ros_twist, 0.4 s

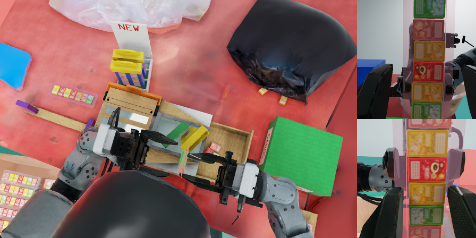R 165 6 262, -21 97 16, 98 21 0, 29. L 158 42 280, 19 -87 45, -98 -22 0, 49. Camera 115 -1 788, 22 11 -97, 46 -89 0

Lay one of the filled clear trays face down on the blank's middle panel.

right_twist: {linear: {x: 0.000, y: 0.000, z: 0.000}, angular: {x: 0.00, y: 0.00, z: 0.00}}
right_gripper: {position: 0.018}
left_twist: {linear: {x: 0.005, y: -0.023, z: 0.012}, angular: {x: 0.00, y: 0.00, z: 0.00}}
left_gripper: {position: 0.050}
